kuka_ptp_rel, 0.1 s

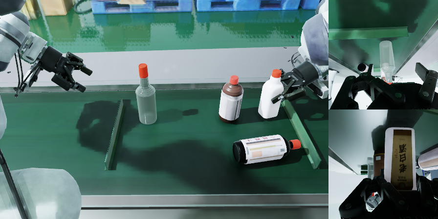R joints 8 56 -35 -84 68 74 -152, 581 -289 96, -25 84 -48, -96 -27 2, 56. L joints 10 24 11 -110 -51 104 138, 567 335 175, 1 -75 -67, 100 -1 3, 88. Camera -186 38 702, 75 4 -66, 3 -100 -4

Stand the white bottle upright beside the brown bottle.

R: PTP_REL {A1 -0.07, A2 0.23, A3 0.10, A4 0.09, A5 0.05, A6 0.12, A7 -0.10}
R: GRIP(16.1)
